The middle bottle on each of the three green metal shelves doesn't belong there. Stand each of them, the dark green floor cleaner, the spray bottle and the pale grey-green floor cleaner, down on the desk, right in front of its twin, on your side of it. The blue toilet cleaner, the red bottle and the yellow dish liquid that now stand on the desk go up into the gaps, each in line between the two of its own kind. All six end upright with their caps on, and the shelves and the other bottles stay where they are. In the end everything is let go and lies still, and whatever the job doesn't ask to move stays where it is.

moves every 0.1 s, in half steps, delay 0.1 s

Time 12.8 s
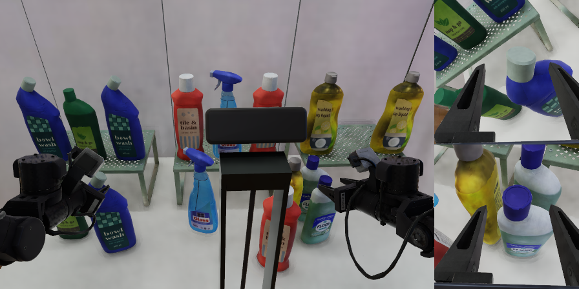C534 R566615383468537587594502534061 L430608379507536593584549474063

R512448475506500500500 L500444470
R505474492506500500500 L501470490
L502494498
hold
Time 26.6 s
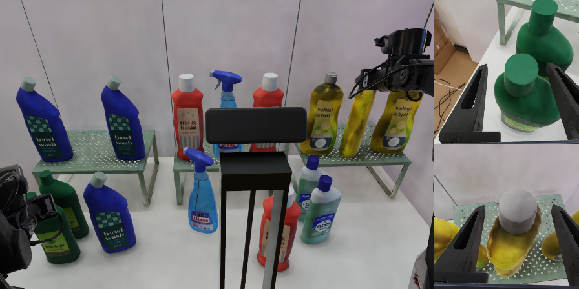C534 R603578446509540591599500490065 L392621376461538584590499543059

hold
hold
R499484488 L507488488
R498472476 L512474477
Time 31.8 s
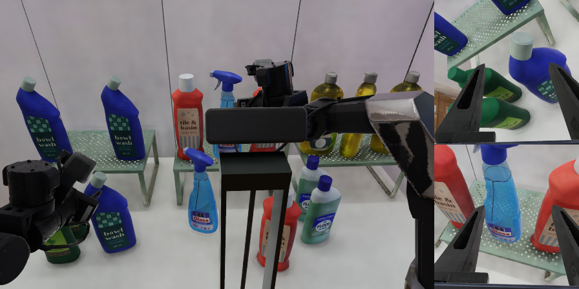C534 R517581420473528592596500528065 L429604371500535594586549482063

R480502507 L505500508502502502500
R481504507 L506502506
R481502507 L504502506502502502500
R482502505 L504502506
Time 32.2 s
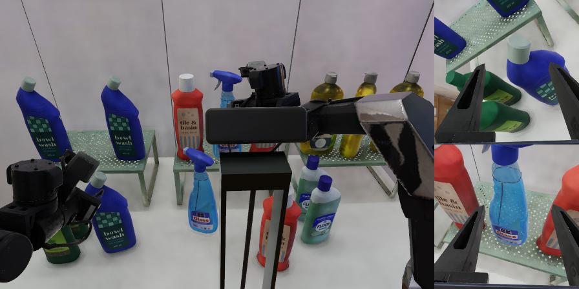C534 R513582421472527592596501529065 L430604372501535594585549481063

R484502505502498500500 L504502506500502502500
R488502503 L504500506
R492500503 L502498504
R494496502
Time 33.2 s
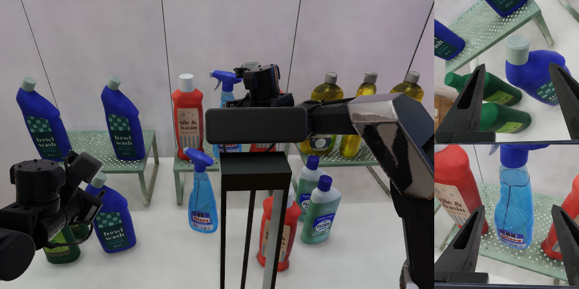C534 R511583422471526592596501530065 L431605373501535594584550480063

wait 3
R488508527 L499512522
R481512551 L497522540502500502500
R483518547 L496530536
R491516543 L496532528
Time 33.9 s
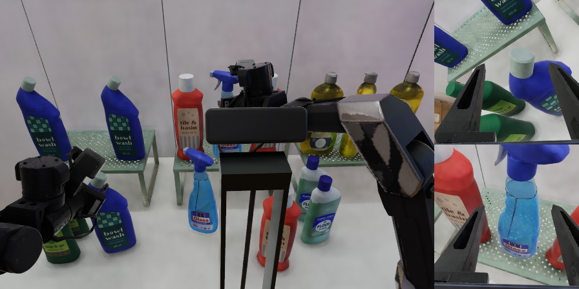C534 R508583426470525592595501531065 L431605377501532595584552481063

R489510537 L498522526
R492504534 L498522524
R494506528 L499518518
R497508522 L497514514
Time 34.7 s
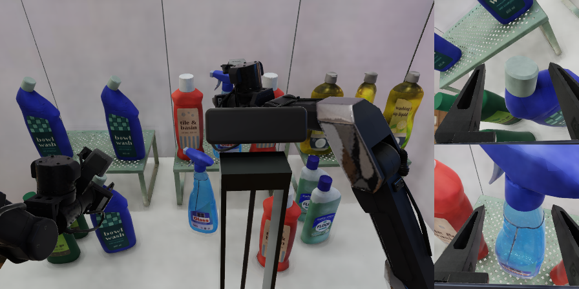C534 R504586437471526592595501530065 L430611385501533594583552481063

R499504518 L499510510
R501504512 L500508506
R502502506500498500460 L500506502500500500460
R502500502500498500460 L500502500500500500460
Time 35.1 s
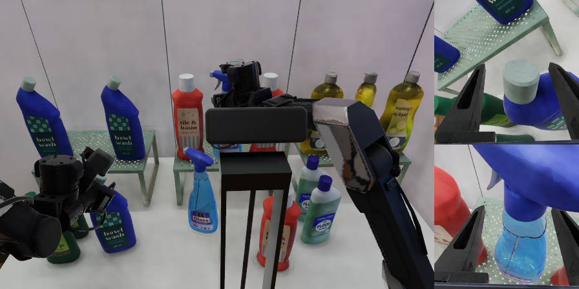C534 R503587439471526592595500530058 L430613387501533594583552481056

R506500502500500500460 L498504498498500500460
R504500502500500500461 L498502498500500500470
R502500500500500500461 L498502498500498500471
R502500500500500500461 L498502498500498500471
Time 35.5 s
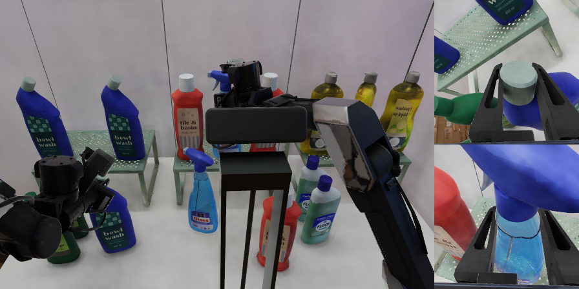C534 R503587439470526592595501531039 L430613387501533594583552481030

hold
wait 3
R500476500506500504490 L500484504506500498490
R500450500511500509490 L499468510512500499490
R503432490509498509490 L501442512514500499490
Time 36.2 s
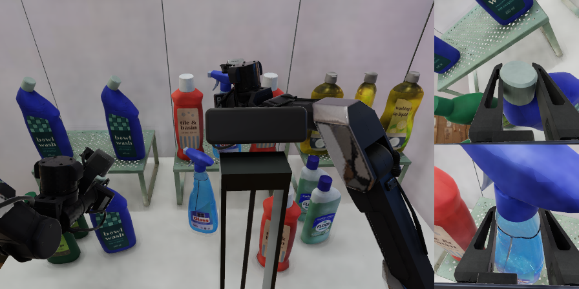C534 R504587439470526592595501531039 L430613387501533594583552481030

R503412478510496507490 L501420512512500499490
R509412460509494509490 L495394522516500497490
R512414449513492511490 L490372533522500498490
R512424447513492511490 L490378533522498498490
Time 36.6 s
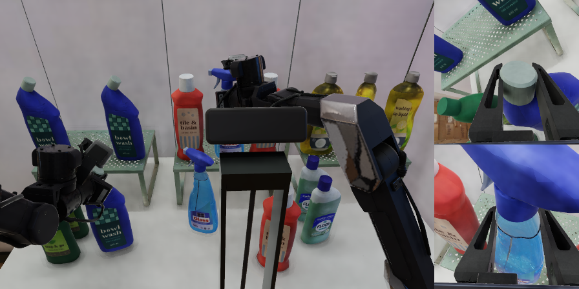C534 R505583435468528590594500533039 L429607389500536593583551480030

R510444447511492509490 L488388533520498499490
R510456445509490509490 L483392537516500499490
R510458449509492509490 L483396537516498499490
R510458449511492509490 L481394541518498499490
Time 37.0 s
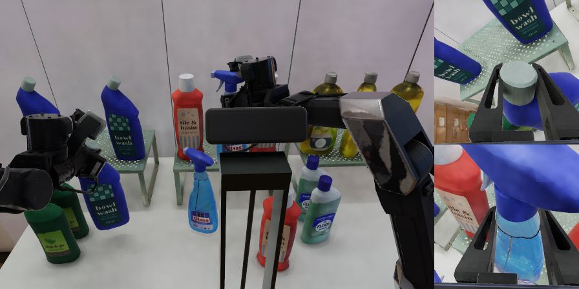C534 R506582427463528589592500539039 L427596394500535594584551481030

R508460446511492509490 L479396541516498501490
R507464450509492509490 L477402539516498501490
R505468450509490511490 L475400538518498501490
R506470448511490511490 L473398542516498499490
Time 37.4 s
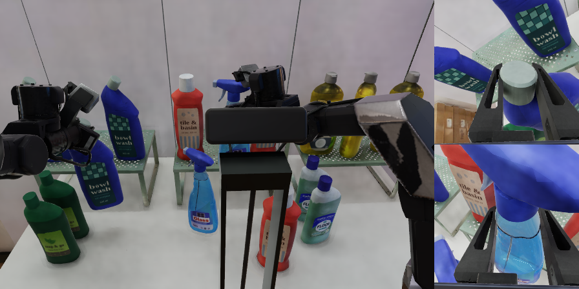C534 R507584417457528586590500544039 L423584402498534594584552483030

R507470452509494509490 L473404536516498501490
R502476448509492509490 L469406536516498501490
R500482440509488509490 L465408538514498501490
R494490433509488509490 L461412541514498503490
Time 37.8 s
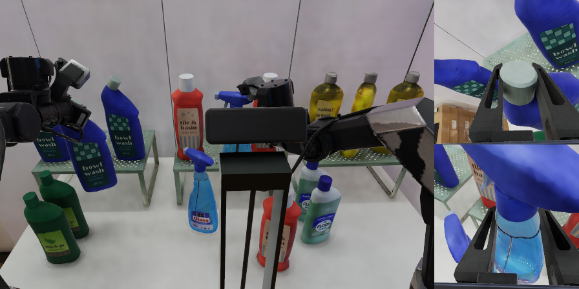C534 R508588407452528583587500550039 L417575409496535594585551484030

R492496435509488509490 L459416541516498503490
R482498441509488511490 L461424541516498503490
R478500444507488511490 L463430542516498503490
R469502450507490511490 L467436546516498503490
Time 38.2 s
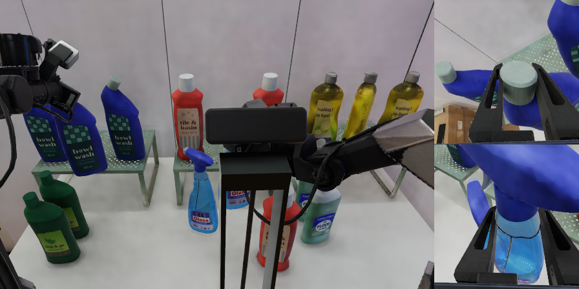C534 R506596395445529579582500557039 L409569418494535594585552486030

R465504454507490511490 L473438548516498503490
R457506461507490511490 L478444553516498503490
R452512467505490508490 L484448553516500503490
R450516475505492510490 L491458549518500503490
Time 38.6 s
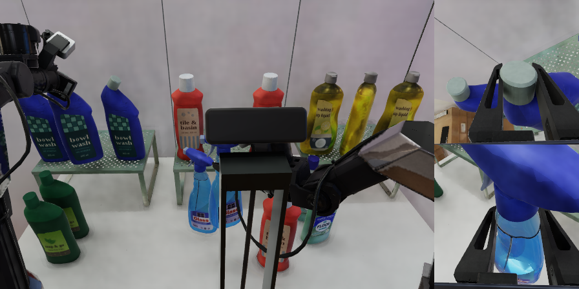C534 R499603386439528574577500563039 L404568429492535593585552488030

R449518479507492511490 L495464546518500503490
R451520485507492511490 L502468534518502503490
R453524491507494511490 L502464524520500503490
R462522497507496513490 L505462510520500503490
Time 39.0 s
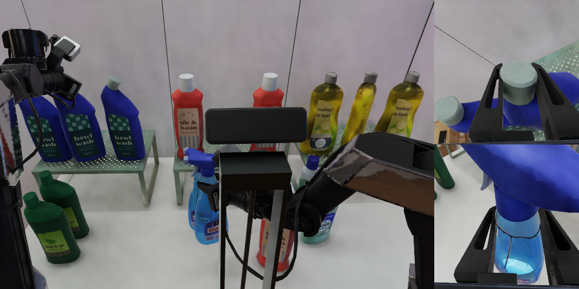C534 R491613382435527571573501568039 L402573438492535593585552488030

R470520500507498511490 L508464505520502503490
R480510503505498510490 L506468498516502501490
R486502503505500510490 L506474496510502501490
R492496503505500508490 L504484494506502500490
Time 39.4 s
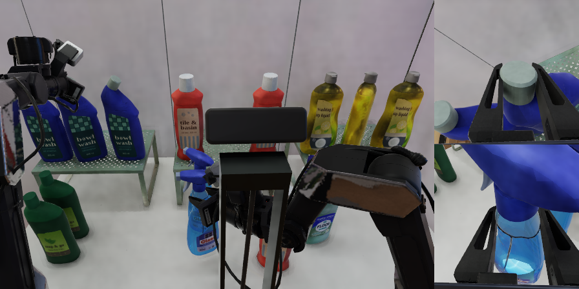C534 R486623381433527569572500569039 L402575439492532594585552489030

R494494502504500506490 L504494496502502500490
R498502498500500502490 L504504496498500498490
R502512498498500498490 L502512496494500498490
R500510498498500498527 L504510496496502498535
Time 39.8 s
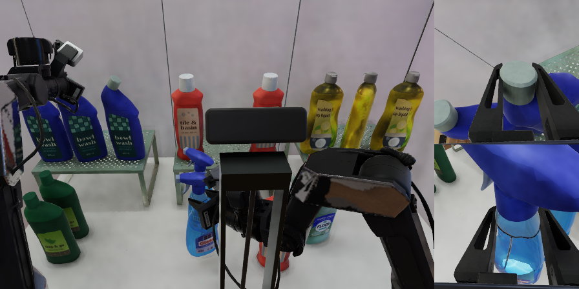C534 R486624382433525570572501569039 L402575439492532594584552490030

R500504498500500500527 L504506498496502498535
R500502500500500500522 L502502498498500500528
R500504500500502498505 L502502496498500500508
L504502498
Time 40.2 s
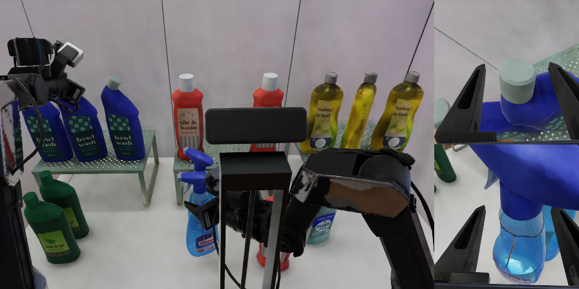C534 R486625382433525570572501569064 L402576439492533594585552489063

L504500498
L504498498
R513494485 L505490478
R526486470 L509484459
R539470457 L508466440
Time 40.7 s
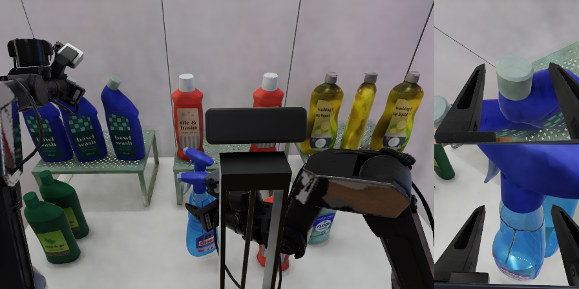C534 R488625380434527570573500569065 L403576437492534594585552489063

R543456453 L509454430
R539436459 L506436436
R532420466 L506422448
R517440481 L504440472
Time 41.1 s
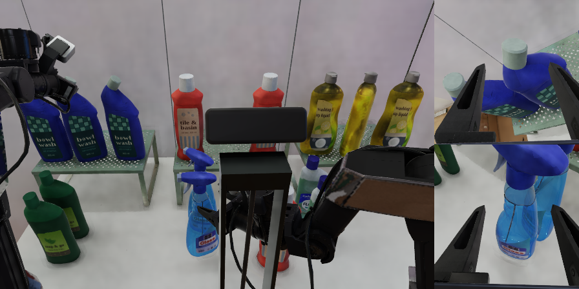C534 R495617372434528570572499569065 L404568426491535593585552489063

R504468494500500506500 L501472488
L500500494
L500506496
L502506496
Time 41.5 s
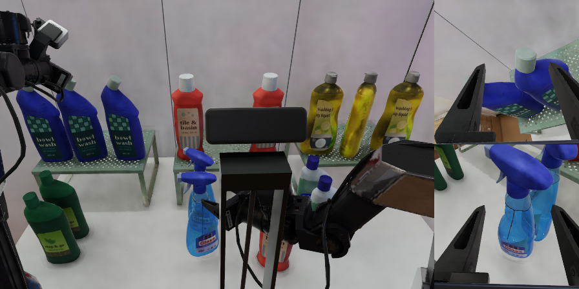C534 R497611370433526570572500569065 L404560423491532594585552490063

L502506496
L502506498
L502504498
L502502498
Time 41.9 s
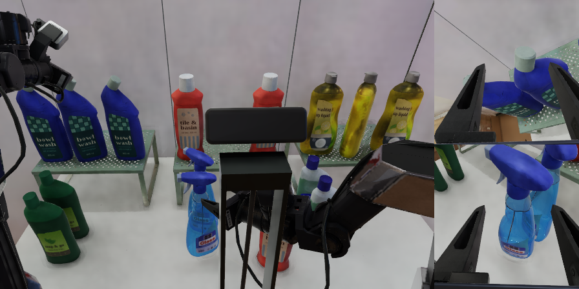C534 R497611370433526570572500569065 L404561423491532594585552490063

L502502498
L502506496
L502506496
hold
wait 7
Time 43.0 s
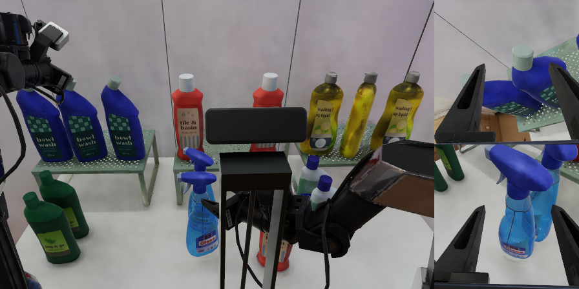C534 R497611370433526570572500569065 L404562423492533594585552489063

hold
R519490491
R539480485502502500500
R554466480502506502500
R557466480502506502500
R559470480502506502500
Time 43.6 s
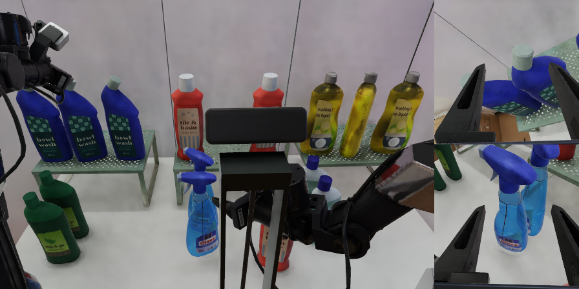C534 R504607368435526571574501567065 L404562423492533594585552489063

R563474482502508500500
R565480484502508500505
R567484487502508502505
R569490487502510502500
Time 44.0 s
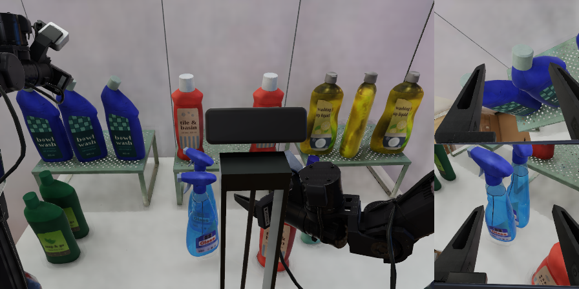C534 R516602364438524574577500564068 L404562423492533594585552489063

R571494489504510502500
R567498487504510502500
R561502488504512502500
R543504491502508500500
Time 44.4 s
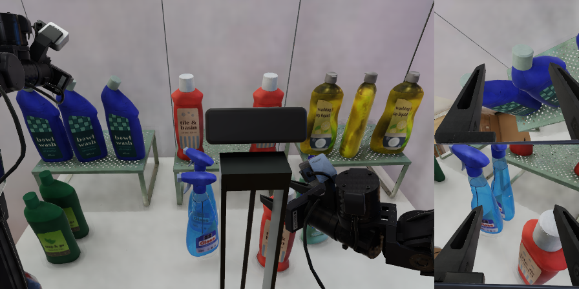C534 R528601362443522579581501558069 L404562423492534594585552489063

R535506492502506500500
R533506492502506500500
R531508492
R524506494500504500500
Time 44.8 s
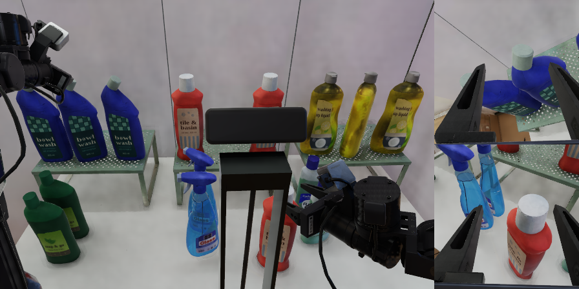C534 R535602360446520582584500555069 L404562423492534594585552489063

R520506495500504500500
R512504497
R512506501502504500500
R512510505
